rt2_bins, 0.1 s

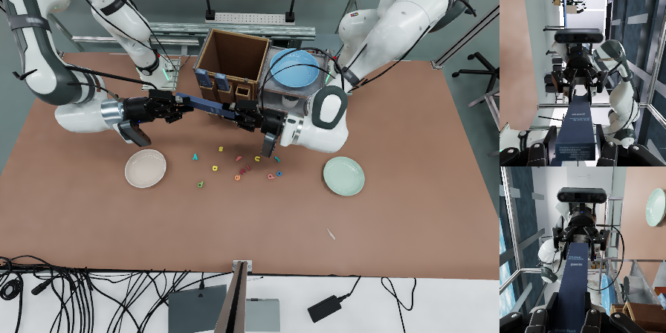R 473 -164 432, -17 98 0, 0 0 -100, 33. L 491 -46 426, -24 -97 3, 2 2 100, 48. Camera 837 26 930, -32 0 -95, -2 100 1

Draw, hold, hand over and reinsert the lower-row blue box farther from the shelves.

0 128 128 128 128 128 128 159 128 128 127 129 128 128 161
